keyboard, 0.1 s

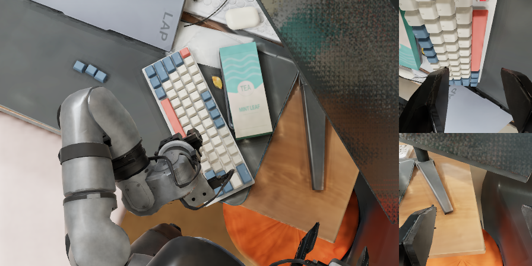R 230 871 20, 43 29 86, 89 2 -45, 80. L -34 890 193, 1 86 51, -89 24 -40, 48. Camera 978, 0 97 23, 100 0 0

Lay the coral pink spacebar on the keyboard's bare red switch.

L> a1
